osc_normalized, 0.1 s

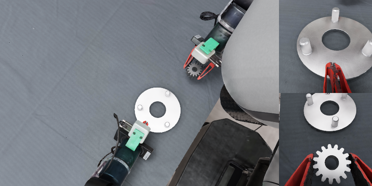R 198 -140 70, 13 71 -69, 98 -19 -2, 42. L 236 67 17, 1 -87 -50, -100 0 -3, 0. Camera 200 150 708, 14 -22 -96, -84 -54 0

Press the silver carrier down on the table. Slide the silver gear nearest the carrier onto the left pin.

[-0.010, 0.173, -0.011, 0.019, -0.013, 0.052, 1.00, 0.000, 0.004, 0.000, 0.000, -0.002, -0.009, 1.00]
